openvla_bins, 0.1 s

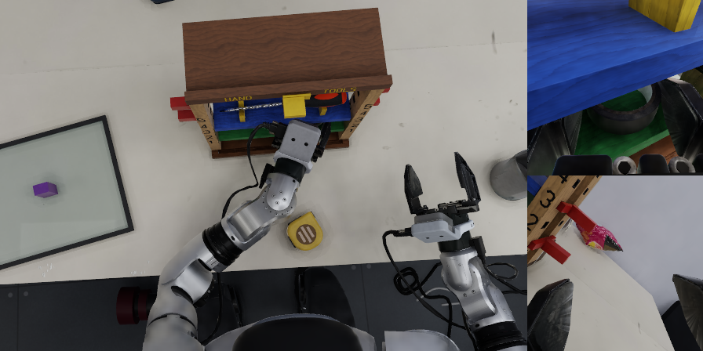R 258 -15 701, -26 -97 3, 71 -21 -68, 72. L 79 -107 766, 33 -88 34, 94 34 -5, 51. Camera 831, 0 -17 -99

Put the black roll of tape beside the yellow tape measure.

128 128 128 128 128 128 222 127 130 125 128 128 128 31
